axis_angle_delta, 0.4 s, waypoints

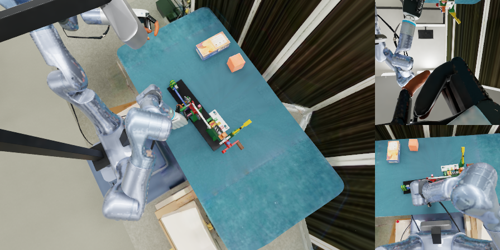R 322 46 165, 82 45 -35, 8 -70 -71, 15, tips -34 96 110, -57 111 137, -43 77 79, -57 76 66, -73 78 56. L 332 305 402, 11 -99 -3, 99 11 1, 24, tips 13 95 118, 35 122 141, 30 83 80, 44 81 69, 59 84 56. Camera 197 -224 1051, 12 20 -97, 87 -50 0

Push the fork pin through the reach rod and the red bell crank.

right position: 0.1 -0.4 0.3; rotation: 0.18 -0.04 -0.98 0.1; gripper: 0.0; thumb: 0.0 0.0 0.0; index: 0.0 0.0 0.0
left position: 0.0 0.0 0.0; rotation: 0.05 -0.20 -0.98 0.1; gripper: 2.8; thumb: 0.0 0.0 0.0; index: 0.0 -0.1 0.0
